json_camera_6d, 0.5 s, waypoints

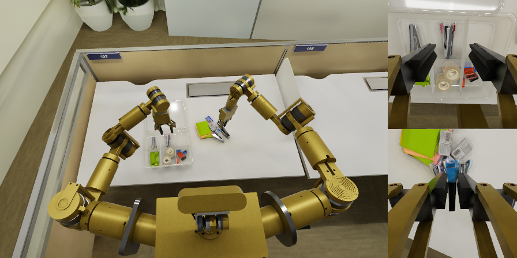R 176 -21 1298, -4 40 91, 80 -54 27, 14. L -162 17 1269, 5 48 88, 99 -14 3, 50. Camera 1266, -1 -47 -89
{"right": {"position": [0.176, -0.021, 1.298], "rotation": [-0.602, -0.740, 0.299, 0.797, -0.538, 0.274], "gripper": 0.014}, "left": {"position": [-0.162, 0.017, 1.269], "rotation": [-0.138, -0.867, 0.478, 0.989, -0.143, 0.026], "gripper": 0.050}}

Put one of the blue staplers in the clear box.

{"right": {"position": [0.176, -0.021, 1.298], "rotation": [-0.602, -0.740, 0.299, 0.797, -0.538, 0.274], "gripper": 0.000}, "left": {"position": [-0.044, 0.068, 1.224], "rotation": [0.011, -0.780, 0.626, 0.678, -0.454, -0.578], "gripper": 0.051}}
